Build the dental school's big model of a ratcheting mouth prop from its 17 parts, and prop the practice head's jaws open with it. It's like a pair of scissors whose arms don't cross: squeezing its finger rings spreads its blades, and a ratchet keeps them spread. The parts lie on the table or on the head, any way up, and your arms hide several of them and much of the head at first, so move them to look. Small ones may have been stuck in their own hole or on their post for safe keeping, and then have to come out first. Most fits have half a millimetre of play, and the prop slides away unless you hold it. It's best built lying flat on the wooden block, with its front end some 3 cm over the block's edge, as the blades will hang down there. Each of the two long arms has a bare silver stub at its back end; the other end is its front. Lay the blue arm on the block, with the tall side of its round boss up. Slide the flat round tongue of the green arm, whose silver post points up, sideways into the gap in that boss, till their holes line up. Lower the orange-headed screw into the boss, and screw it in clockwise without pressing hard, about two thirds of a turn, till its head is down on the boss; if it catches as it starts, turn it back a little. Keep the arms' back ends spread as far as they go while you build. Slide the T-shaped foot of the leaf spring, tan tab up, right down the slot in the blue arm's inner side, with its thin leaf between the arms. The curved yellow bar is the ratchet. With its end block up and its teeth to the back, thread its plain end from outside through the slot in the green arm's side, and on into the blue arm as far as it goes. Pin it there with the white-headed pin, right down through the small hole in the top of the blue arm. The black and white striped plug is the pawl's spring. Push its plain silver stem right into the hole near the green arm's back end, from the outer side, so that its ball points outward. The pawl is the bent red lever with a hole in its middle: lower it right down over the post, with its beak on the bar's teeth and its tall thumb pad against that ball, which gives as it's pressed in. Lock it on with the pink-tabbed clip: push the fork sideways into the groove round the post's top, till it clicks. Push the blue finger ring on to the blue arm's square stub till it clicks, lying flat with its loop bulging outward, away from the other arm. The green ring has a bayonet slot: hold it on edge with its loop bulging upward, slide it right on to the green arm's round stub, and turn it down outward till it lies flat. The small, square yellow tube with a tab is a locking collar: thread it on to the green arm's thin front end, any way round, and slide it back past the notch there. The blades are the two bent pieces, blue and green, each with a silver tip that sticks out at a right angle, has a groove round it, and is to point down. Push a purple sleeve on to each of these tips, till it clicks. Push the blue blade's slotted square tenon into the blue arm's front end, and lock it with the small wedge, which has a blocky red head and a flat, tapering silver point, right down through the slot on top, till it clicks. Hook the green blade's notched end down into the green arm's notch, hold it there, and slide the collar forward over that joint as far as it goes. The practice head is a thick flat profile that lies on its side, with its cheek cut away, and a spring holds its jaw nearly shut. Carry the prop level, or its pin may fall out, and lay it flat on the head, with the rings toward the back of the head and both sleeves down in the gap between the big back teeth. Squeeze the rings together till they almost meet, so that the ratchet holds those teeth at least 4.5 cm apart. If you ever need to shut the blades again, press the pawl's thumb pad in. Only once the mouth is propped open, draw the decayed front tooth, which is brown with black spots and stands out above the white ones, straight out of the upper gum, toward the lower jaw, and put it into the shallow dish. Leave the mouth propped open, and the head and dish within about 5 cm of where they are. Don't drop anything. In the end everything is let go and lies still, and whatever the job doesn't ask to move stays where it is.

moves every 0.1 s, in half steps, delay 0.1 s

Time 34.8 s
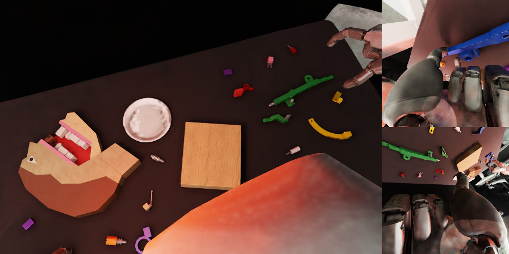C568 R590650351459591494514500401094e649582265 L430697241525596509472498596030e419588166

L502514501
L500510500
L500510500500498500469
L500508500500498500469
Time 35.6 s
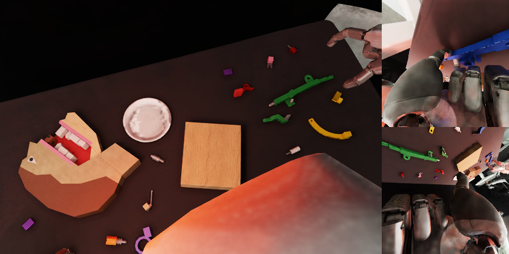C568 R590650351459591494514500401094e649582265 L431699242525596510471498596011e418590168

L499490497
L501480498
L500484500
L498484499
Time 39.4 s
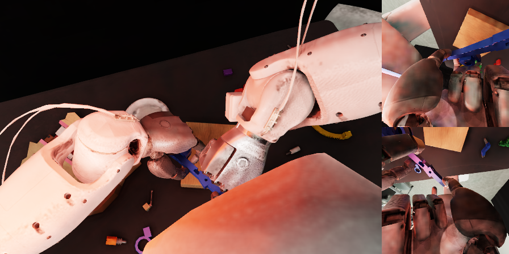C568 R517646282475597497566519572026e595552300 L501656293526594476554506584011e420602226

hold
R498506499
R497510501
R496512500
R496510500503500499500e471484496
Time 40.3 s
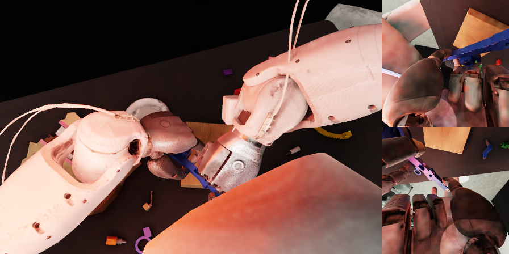C568 R516650282476597498566518573026e589550300 L501656293526594476554506584011e420602226

R497506501
R498504499e484492497
R498506499e482492496
R498506499
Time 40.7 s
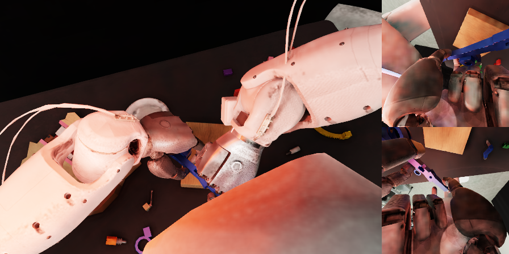C568 R515651282476597498566518573026e587550300 L501656293526594476554506584011e420602226

R498508499
R498508499
R498508499
R498506499
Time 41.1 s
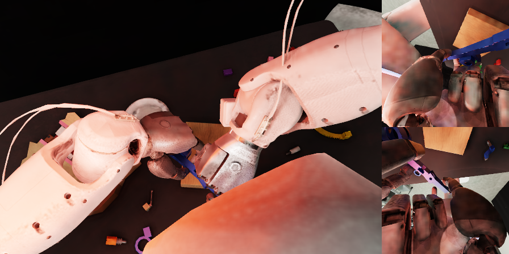C568 R515653282476597498566518573026e586551301 L501656293526594476554506584011e420602226

R498506499
R498504499
R498502499500498500474
R500500500500498500474
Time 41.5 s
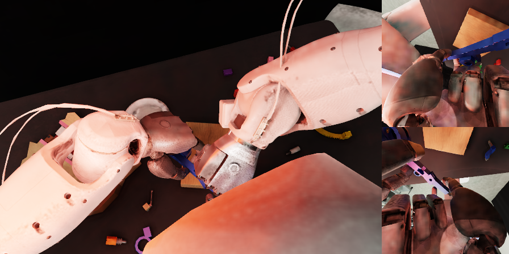C568 R515654282476597498566518573011e585551301 L501656293526594476554506584011e420602226

R500500500500500500492
R501500498500500500492
R501500498500500500492
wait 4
L500500500500500500517
L500500500500500500517
L500500500500500500512
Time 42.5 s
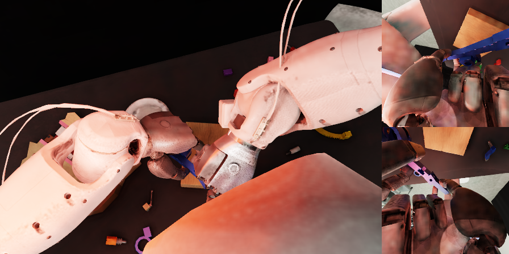C568 R515654282476597498566518573011e585551301 L501656293526594476554506584021e420602226

hold
hold
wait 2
L497488503
L494478504
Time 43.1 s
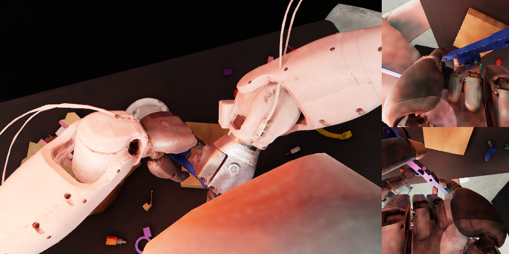C568 R515654282476597498566518573011e585551301 L501655293526594476554506584023e420602226

L493476506
L493476506
L491476505
L491474505
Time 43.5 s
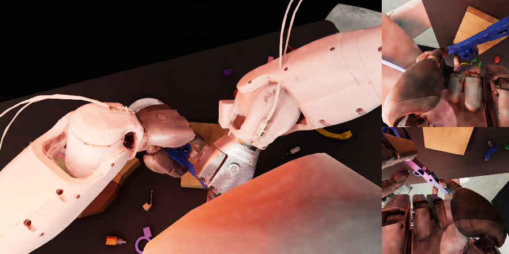C568 R515654282476597498566518573011e585551301 L500650294526594476554506584023e420600226

L494484504
L497496501
hold
hold
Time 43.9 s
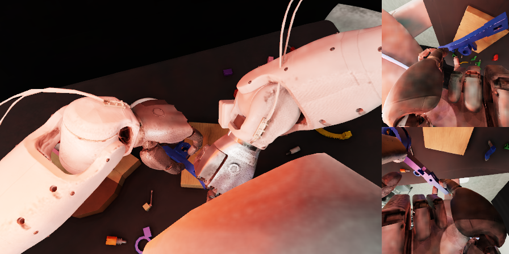C568 R515654282476597498566518573011e585552301 L499647295526594476554506584023e419598224

hold
R496508505501510498492 L482494496500492500500
R491516509503520499492 L461486493501486503500
R490528513503530499492 L440494492503480503500
R485534518503538499492 L428506489504476502500
R482540520505548498492 L412524486504470502500
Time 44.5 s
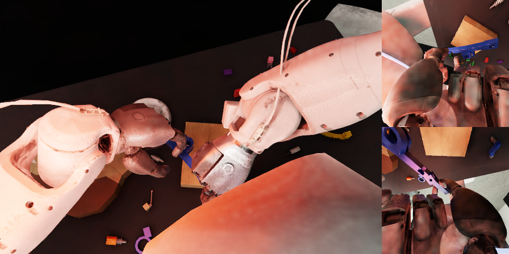C568 R512659285477597506581516557011e585554302 L487647293527594481542506590023e416597214

R480546524505552498492 L402536484503468503500
R481548522505552498492 L394546483503466503500
R479546521505554498492 L391550484503464503500
R479546521505554498492 L392552482503464503500
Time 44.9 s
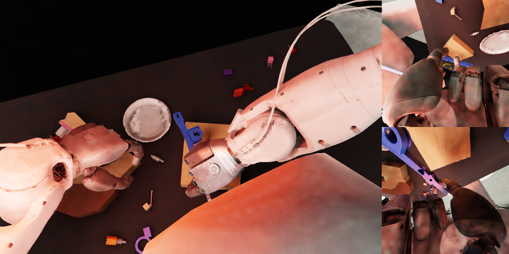C568 R508668290483597519597513520011e583561305 L465656289529595491518504598023e413596198

R479548521503552497492 L394550483503464503500
R480546520503552497492 L406544484503468503500
R480544520505550498492 L417540484503472503500
R484538517505542498492 L435532488503478503500
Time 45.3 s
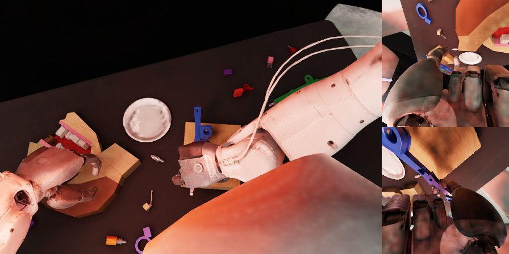C568 R503678295494596527598512481011e579571307 L445665286528596500494502600023e413596187

R487532514503534499492e495556506 L451524491501484503500
R492534507502520501492e504556506 L476512496500492500500
R497540503500512500492 L494502499
R497522501
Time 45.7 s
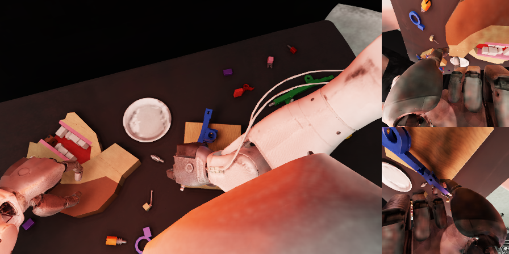C568 R501686297499596530593512465011e577580308 L439668285527596502487501599023e414595185

R500506500
hold
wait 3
R499506497
R500512496
